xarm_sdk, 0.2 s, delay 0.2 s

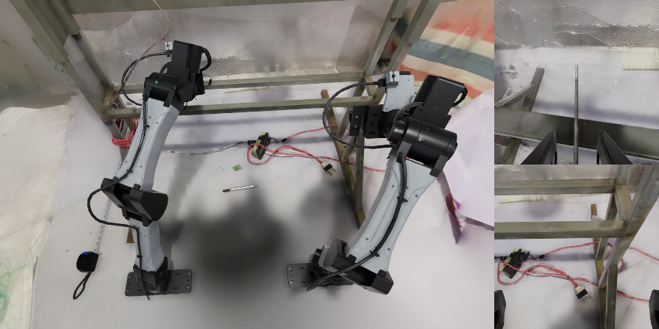R 285 -339 440, 82 0 -57, 0 -100 0, 98. L 491 134 383, 80 20 -56, 19 -98 -7, 28. Camera -138 -32 927, 52 -1 -85, -4 -100 -2
right.set_servo_cartesian([285.3, -338.8, 439.7, 179.9, -55.1, 0.0])
right.set_gripper_position(849)
left.set_servo_cartesian([490.9, 134.0, 383.4, -172.7, -55.6, 4.9])
left.set_gripper_position(245)

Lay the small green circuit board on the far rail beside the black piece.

right.set_servo_cartesian([285.4, -338.7, 439.4, 179.9, -55.0, 0.1])
right.set_gripper_position(850)
left.set_servo_cartesian([450.9, 83.1, 402.1, -176.4, -60.5, 8.6])
left.set_gripper_position(333)
